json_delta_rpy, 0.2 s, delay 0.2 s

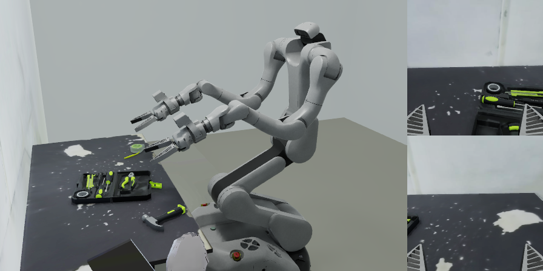R 512 -234 163, 90 0 -43, 0 -100 -1, 119. L 524 228 187, 92 0 -39, 0 -100 0, 119. Base. Camera 789 1759 835, -28 -90 -34, -95 30 0

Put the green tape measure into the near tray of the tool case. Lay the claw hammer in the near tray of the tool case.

{"base": {"forward": 10.2, "left": 0.0, "turn_left": 0.0}}
